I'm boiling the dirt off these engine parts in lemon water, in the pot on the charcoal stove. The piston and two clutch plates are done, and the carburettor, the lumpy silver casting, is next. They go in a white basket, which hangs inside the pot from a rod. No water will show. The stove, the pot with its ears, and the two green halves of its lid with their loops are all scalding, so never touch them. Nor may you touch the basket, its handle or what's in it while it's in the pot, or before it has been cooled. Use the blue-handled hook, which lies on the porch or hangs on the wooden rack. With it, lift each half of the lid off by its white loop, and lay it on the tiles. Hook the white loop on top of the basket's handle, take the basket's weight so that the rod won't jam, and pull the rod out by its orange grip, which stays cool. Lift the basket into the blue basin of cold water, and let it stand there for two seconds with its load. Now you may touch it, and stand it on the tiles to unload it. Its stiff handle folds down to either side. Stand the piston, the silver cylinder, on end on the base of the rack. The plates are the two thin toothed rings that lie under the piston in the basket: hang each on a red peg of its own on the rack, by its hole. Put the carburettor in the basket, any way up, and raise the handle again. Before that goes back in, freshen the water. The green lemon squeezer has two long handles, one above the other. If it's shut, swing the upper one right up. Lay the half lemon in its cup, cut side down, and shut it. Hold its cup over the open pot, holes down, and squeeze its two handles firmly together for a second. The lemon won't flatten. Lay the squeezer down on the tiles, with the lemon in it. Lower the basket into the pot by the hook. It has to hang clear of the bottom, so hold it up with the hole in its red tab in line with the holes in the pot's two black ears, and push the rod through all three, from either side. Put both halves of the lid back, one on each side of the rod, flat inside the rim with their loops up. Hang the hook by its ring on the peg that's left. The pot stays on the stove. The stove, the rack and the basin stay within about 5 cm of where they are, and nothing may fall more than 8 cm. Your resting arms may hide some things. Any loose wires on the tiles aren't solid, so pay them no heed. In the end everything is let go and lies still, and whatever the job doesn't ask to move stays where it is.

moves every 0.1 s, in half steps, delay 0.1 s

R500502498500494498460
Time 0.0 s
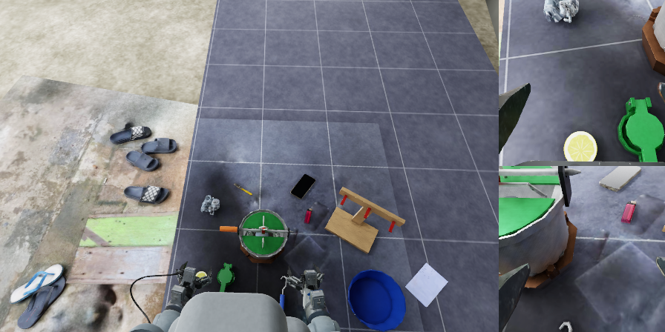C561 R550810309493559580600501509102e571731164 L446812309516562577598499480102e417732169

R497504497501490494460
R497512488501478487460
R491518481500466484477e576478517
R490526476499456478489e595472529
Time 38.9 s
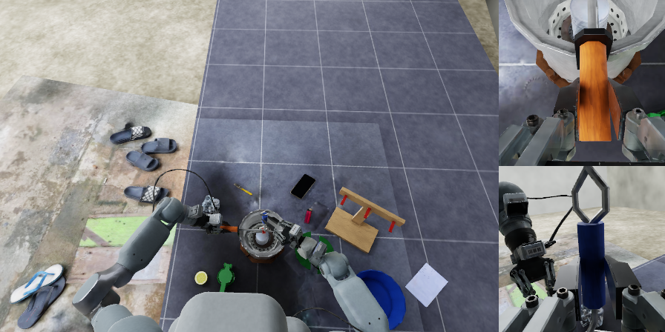C561 R511767343420499560560501580020e607744217 L478809343570571497496499400022e385741267

R500496500
R500496500
R500496502
R500496502
R500496500
hold
R500496500 L494500499
R500496500 L490500500
L476498502
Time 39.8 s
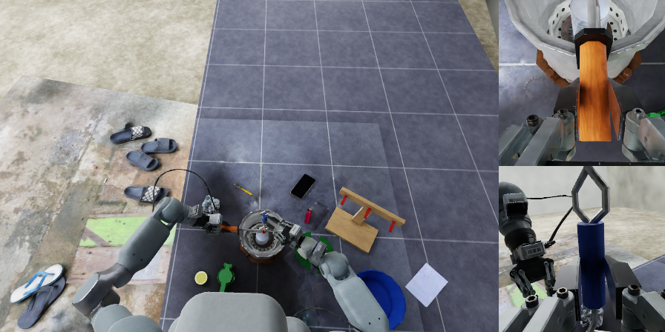C561 R511767343420499560560501580020e607744217 L478809343570571497496500400022e385740266

L465498500
L445500501
L433502502
L418502503
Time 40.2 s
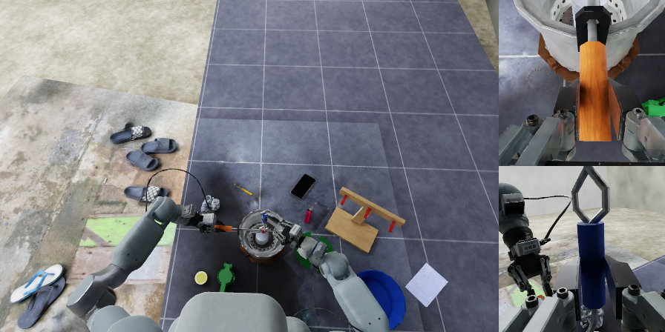C561 R511767343420499560560501580020e607744217 L470808344570571497496500400022e382738265

L412502503
L410502503
L410504503e473466498
L412504503e473466500
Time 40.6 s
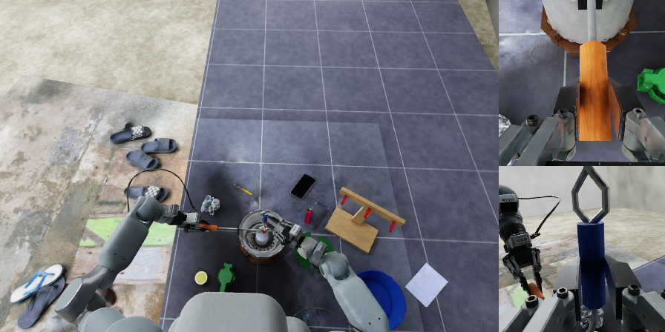C561 R511767343420499560560501580020e607744217 L453808344570571497496500400022e377734263

L409504505
L411504505
L411502505
L409500505
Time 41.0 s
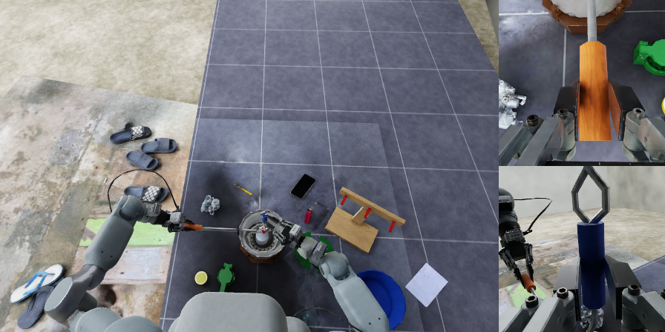C561 R511767343420499560560501580020e607744217 L436808345570571497496500400022e373728263

L409502505e486472512
L411502505e488470517
L410504503
L435502503
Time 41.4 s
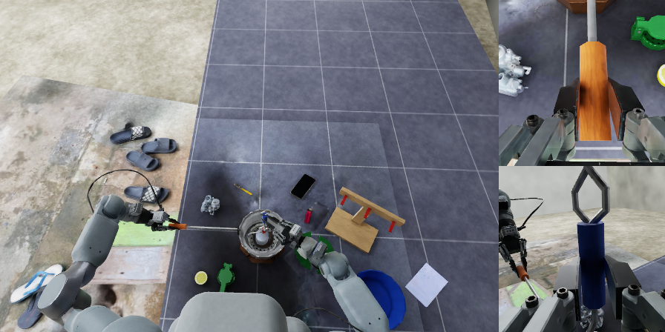C561 R511767343420499560560501580020e607744217 L419808346570571497496500400022e371724265

L457502502
L484500500
L496500499e496488507
Le496488507
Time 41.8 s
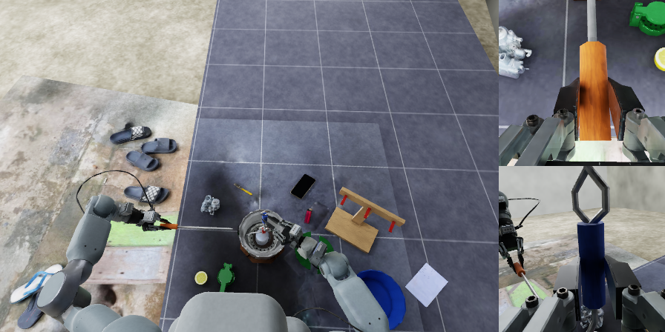C561 R511767343420499560560501580020e607744217 L412808346570571497497500400022e371723266

L498502499
hold
hold
hold
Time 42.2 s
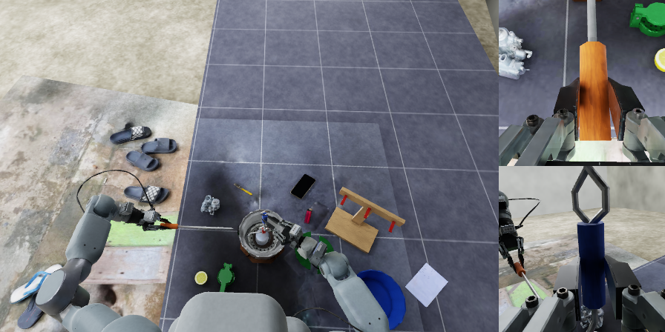C561 R511767343420499560560501580020e607744217 L412808346570571497497500400022e371722266

hold
R500496500 L498508500500496500490
R500492500 L498514500500492500490
R500480500 L500534498500482500490
R498472500 L503548497500476502490
R498458499 L518564490500468502490e484498459
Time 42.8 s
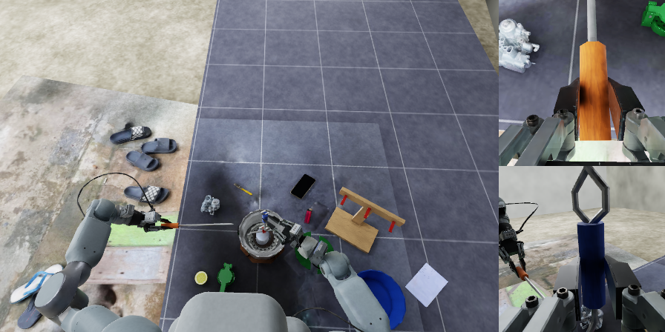C561 R511765344420499560560500580020e608743217 L412813348570572505506501400022e370723264

R497448497 L533570490500462502490e484500452
R497438497 L547580474499464502490
R495434495 L566580474500464500490
R495432495 L576576474500462500490
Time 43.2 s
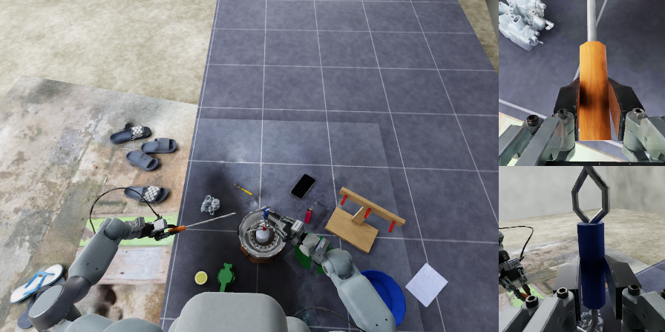C561 R511755344420499560560501580020e611740217 L417828348564573525534503406022e368724255

R495432495 L582576474500462500490
R497432497 L586574473500466500490
R497432495 L580574475500468500490
R497434495 L563566481500476498490
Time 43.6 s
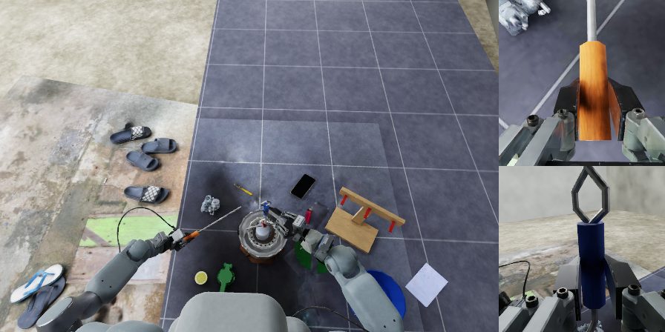C561 R511742343420499560560501580020e614736217 L431843345553573543558505419022e371731247

R497434495 L549560482500482498490
R497438497e505494505 L520554491500488500490
R497442497e503498505 L508550490498494500490e531536491
R498450499 L497542497e526528496
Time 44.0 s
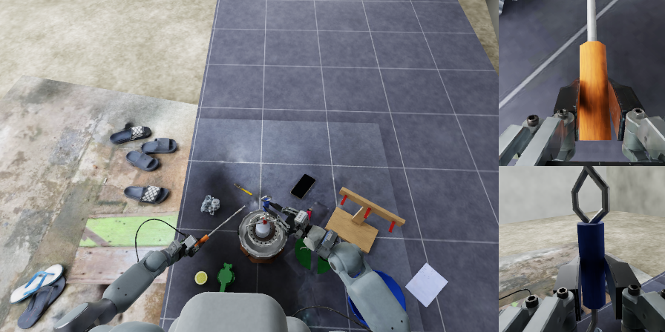C561 R510730343420499560560501580020e616733218 L440854343549572549567505426022e377740245

R498458499 L496534499
R498474500 L496524499
R500482500 L498514499
R500492500 L500506498
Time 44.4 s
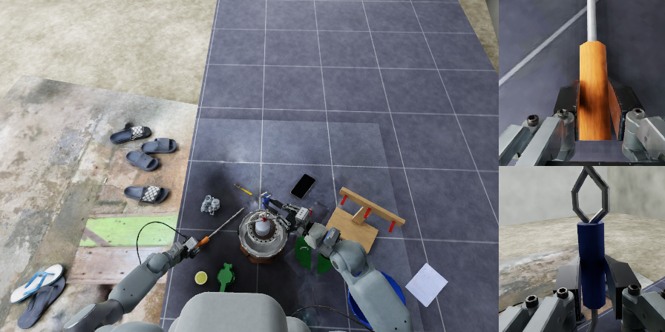C561 R510723342420498560560501580020e617733219 L440860342548573549568505427022e381744245

hold
L502500500500500500527
L502500500500500500527
L502500500500500500524
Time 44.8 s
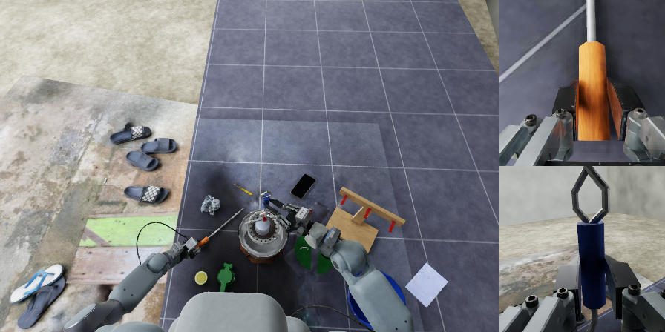C561 R510722342420498560560501580020e617732219 L440861342548573549568505427032e381744245

L502500500500500500508
hold
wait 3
L497494497
L494488493
